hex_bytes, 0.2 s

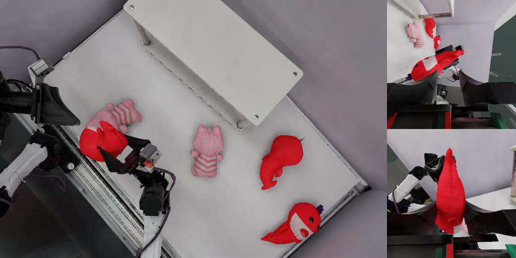R -235 853 19, -63 -34 70, 58 41 71, 61. L -321 804 74, 99 14 -6, 14 -99 -8, 57. Camera 1191, 0 100 6, 100 0 0

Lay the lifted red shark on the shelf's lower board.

84482388981E8339E3C498967E07A47828CE910543
